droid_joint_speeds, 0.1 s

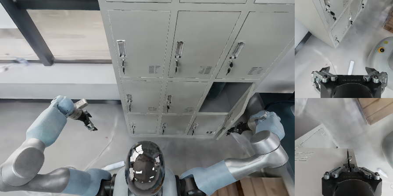R joints -83 -41 -1 73 -99 -19 64, 391 -576 663, 19 33 -93, -85 52 1, 5. L joints 56 57 -15 -108 -84 19 57, 370 335 790, 14 -26 -96, -85 -52 1, 103. Camera -101 -7 1778, 56 1 -83, 2 -100 0

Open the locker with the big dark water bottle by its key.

[-0.05, 0.11, 0.02, -0.21, -0.13, -0.29, 0.15, 1.00, 0.00, 0.00, 0.00, 0.00, 0.00, 0.00, 0.00, 0.00]
